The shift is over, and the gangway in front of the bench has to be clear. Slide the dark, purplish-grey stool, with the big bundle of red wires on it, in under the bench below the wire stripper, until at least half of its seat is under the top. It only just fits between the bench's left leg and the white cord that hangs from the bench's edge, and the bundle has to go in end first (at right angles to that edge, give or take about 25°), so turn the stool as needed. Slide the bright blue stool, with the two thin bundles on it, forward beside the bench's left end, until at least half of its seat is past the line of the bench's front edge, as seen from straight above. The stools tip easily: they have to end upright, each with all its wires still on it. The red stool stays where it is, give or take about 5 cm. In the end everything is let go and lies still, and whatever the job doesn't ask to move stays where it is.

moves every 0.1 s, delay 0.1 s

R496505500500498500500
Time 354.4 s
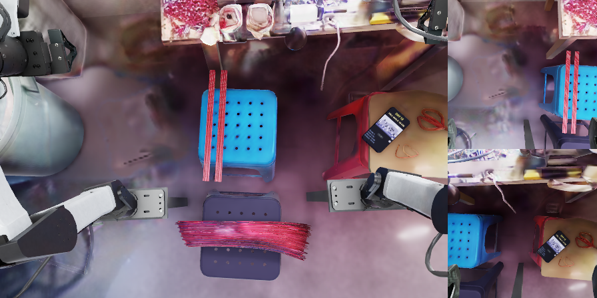C580 R584628326498588547600501502098 L407630317504588547600495503098

R493511500500496500500
R483526500500489500500
R474535499501483500500
R461550498503475500500
R453560500505469501500
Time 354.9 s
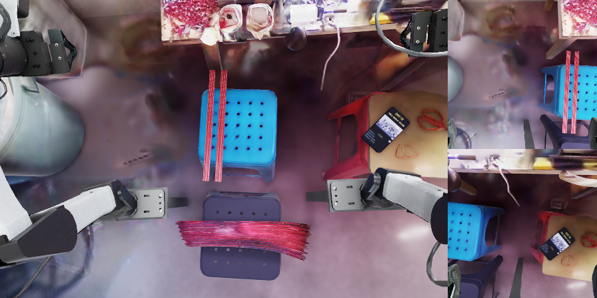C580 R579639325494590543599502511098 L407630317504588547600495503098

R450569500506465501500
R450569502508464502500
R452569503509464502500
R453568502510464503500
R455569501510465504500
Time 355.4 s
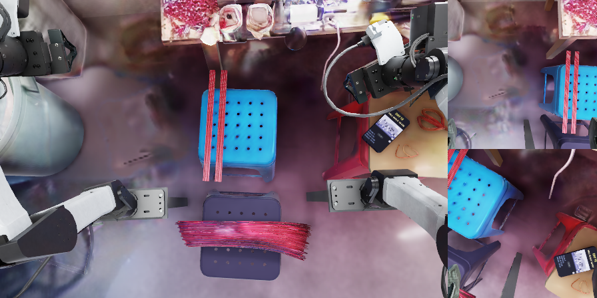C580 R562673319477592532587504550098 L407630317504588547600495503098

R456572500510465504500
R458575499509466504500
R460575499510466505500
R463575500510467506500
R464575501511468507500
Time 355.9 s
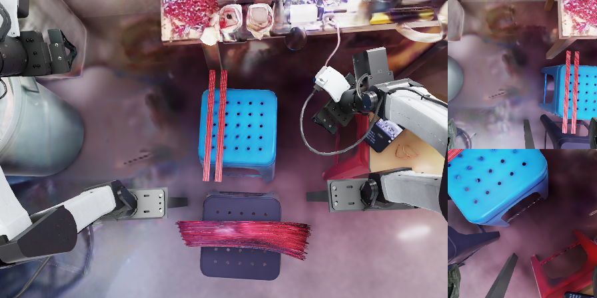C580 R549708312465592518559507580098 L407630317504588547600495503098

R465576502512468507500
R466576502513469508500
R469571504513471508500
R472567507513473509500
R475553511512477509500
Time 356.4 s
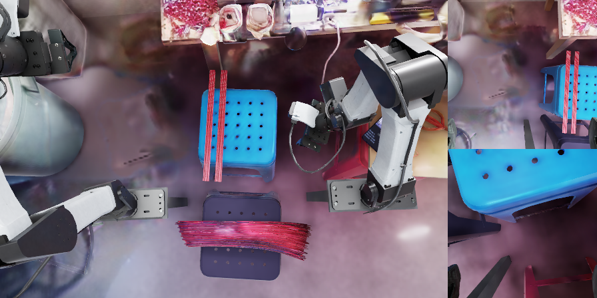C580 R541745305459591503527509596098 L407630317504588547600495503098

R479545507510481508500
R484529501506485506500
R488519496503489505500
R492509492500492504500
R494504490498494504500
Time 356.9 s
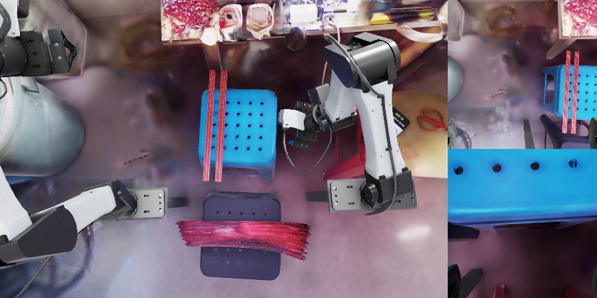C580 R536761310454589506510498599098 L407630317504588547600495503098

R496502489497496503500
R497502487496496502500
R498502486496497502500
R498502486495497502500
R498502487496498502500
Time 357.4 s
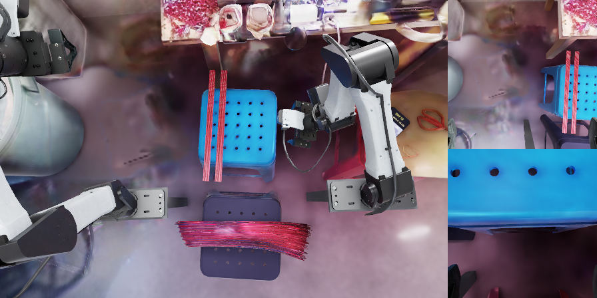C580 R535761311452588507507497600098 L407630317504588547600495503098

R499501489496498501500
R500501492
R501500495
R501500497
hold
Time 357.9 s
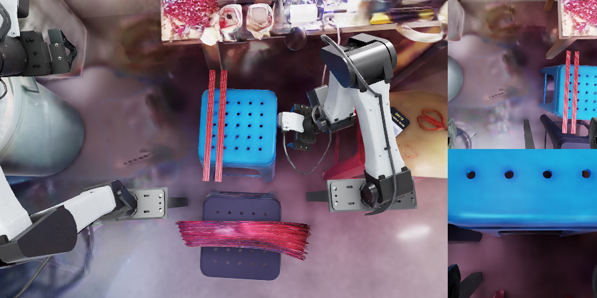C580 R534761308451587503505500600098 L407630317504588547600495503098

hold
hold
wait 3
R498513504502501501500
R496527506503501501500
R496547505502502501500
